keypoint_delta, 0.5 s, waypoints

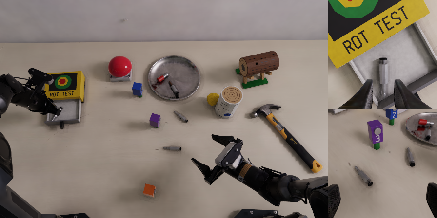R 126 783 230, -67 44 59, 67 1 75, 94. L -392 798 386, 12 97 23, 89 -1 -46, 23. Camera 876, 0 90 43, 100 0 0

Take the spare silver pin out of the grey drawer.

R602503598524486576578484523 L500500500496500502504500498
